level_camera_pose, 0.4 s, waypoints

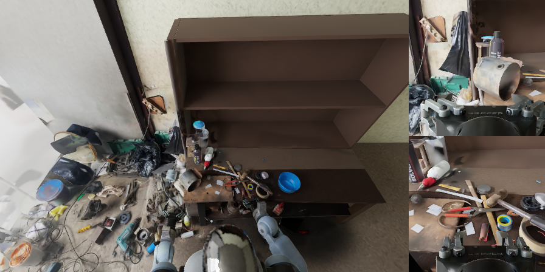R 278 1183 513, -13 59 80, 99 4 13, 56. L -181 1165 461, 9 25 96, 100 1 -9, 103. Camera 1283, 0 75 66, 100 0 0
R570796378487559580599504513056 L455791365509525596600501491103

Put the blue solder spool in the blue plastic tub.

R578797392494588547600502509055
